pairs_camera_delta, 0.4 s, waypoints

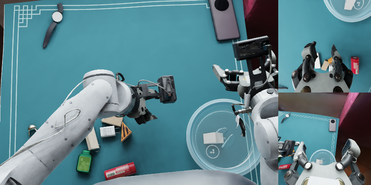R 238 -77 856, -15 -65 75, 98 -21 2, 121. L 35 45 1033, 50 16 85, 14 96 -26, 45. Camera 1092, 0 -26 -97

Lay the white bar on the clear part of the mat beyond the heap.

L: position x=-79 y=-27 z=+26 rotation rx=-0.9 ry=-7.0 rz=-2.8 grip=+1
